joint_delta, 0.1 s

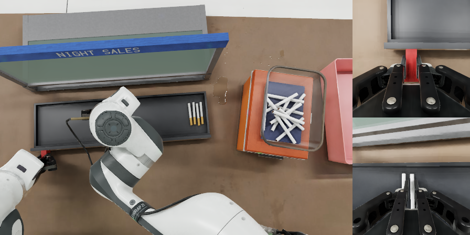R joints 45 53 1 -63 -1 139 46, 590 228 41, 25 29 -92, 8 -96 -28, 14. L joints 0 -14 -6 -163 2 169 -10, 449 401 44, 34 3 -94, 8 -100 0, 18. Camera 446 18 877, 15 -2 -99, 0 -100 2

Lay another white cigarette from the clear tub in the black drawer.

R505455487477499476536501 L500500500500500500500482
